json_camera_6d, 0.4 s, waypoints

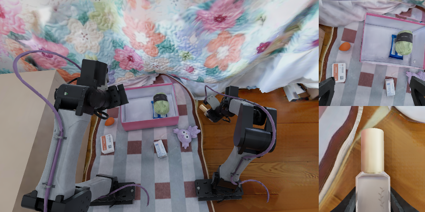R 274 45 967, -25 18 95, 80 -52 31, 31. L -176 -21 658, 4 -1 100, 95 -30 -4, 89. Camera 890, -2 -51 -86
{"right": {"position": [0.274, 0.045, 0.967], "rotation": [-0.547, -0.837, 0.016, 0.798, -0.515, 0.311], "gripper": 0.031}, "left": {"position": [-0.176, -0.021, 0.658], "rotation": [-0.299, -0.954, 0.006, 0.953, -0.299, -0.042], "gripper": 0.089}}

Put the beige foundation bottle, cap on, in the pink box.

{"right": {"position": [0.168, -0.011, 0.827], "rotation": [-0.782, -0.604, -0.154, 0.500, -0.756, 0.424], "gripper": 0.000}, "left": {"position": [-0.176, -0.021, 0.658], "rotation": [-0.299, -0.954, 0.006, 0.953, -0.299, -0.042], "gripper": 0.089}}
